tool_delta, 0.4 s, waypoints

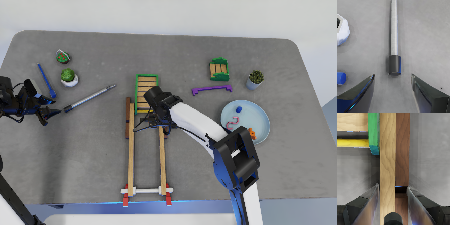R 40 826 401, -1 97 26, 100 0 5, 32. L -359 787 435, 54 73 42, 61 1 -79, 45. Camera 842, 7 88 48, 100 -8 0

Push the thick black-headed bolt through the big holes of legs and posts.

R500500500500500500499 L497503539497501500501
